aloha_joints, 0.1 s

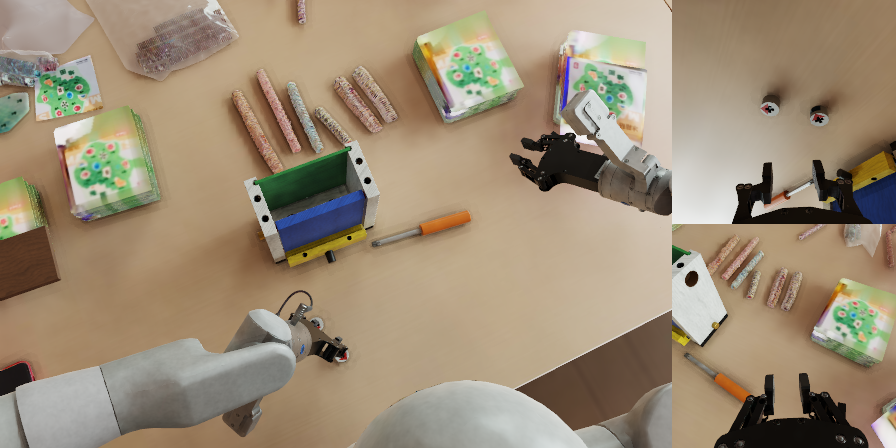R joints 84 104 -108 -119 67 14 16, 398 -323 217, 67 42 -61, 56 -83 4, 23. L joints -80 45 109 -126 68 -42 -36, 254 43 109, 8 -34 -94, 81 57 -14, 38. Camera 130 64 1126, 27 -9 -96, -32 -95 0
[-1.392, 0.778, 1.910, -2.204, 1.190, -0.733, -0.632, 0.53, 1.468, 1.807, -1.887, -2.075, 1.174, 0.240, 0.272, 0.33]

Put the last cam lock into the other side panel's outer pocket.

[-1.370, 0.512, 1.938, -2.136, 0.956, -0.774, -0.953, 0.56, 1.296, 1.867, -1.867, -2.031, 1.257, 0.055, 0.183, 0.33]
